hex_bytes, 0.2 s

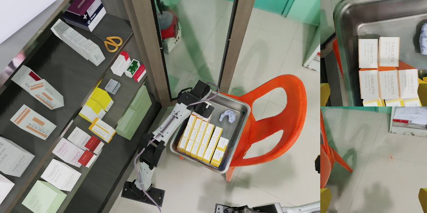R 548 952 169, 17 54 82, 98 3 -22, 94. L 72 1103 473, 22 92 32, 82 1 -58, 94. Camera 1251, -10 91 39, 99 11 0

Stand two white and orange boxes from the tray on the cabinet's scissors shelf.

8008008008008008000008107FF7FE800800800000
